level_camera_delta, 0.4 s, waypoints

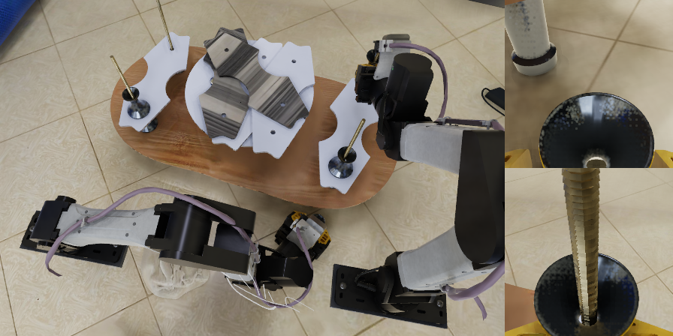R 245 593 495, 0 39 92, 100 0 0, 19. L 137 840 228, 62 33 72, 76 1 -65, 56. Camera 875, -1 91 41, 100 1 0

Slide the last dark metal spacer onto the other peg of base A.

R499545489494499500495 L502500498500501500501
